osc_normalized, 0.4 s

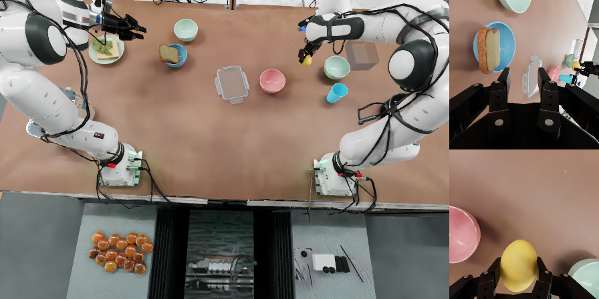R 522 -370 144, -3 1 -100, 60 -80 -3, 54. L 556 430 232, 22 -78 -59, 16 -56 81, 39. Camera -260 12 1116, 28 0 -96, 4 -100 1

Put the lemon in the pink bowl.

[-0.284, 0.580, -0.012, 0.005, 0.000, -0.005, 0.69, 0.000, 0.000, 0.000, 0.000, 0.000, 0.000, 0.14]
